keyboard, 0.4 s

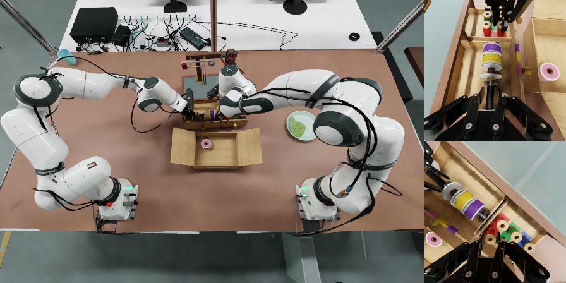R 69 948 542, 2 100 -1, 71 -1 71, 35. L -126 976 549, 45 89 2, 7 -1 -100, 38. Camera 1027, -1 93 37, 100 1 0

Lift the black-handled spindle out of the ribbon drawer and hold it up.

R> a2 r32 s12 e10 z40 L> k1 x38
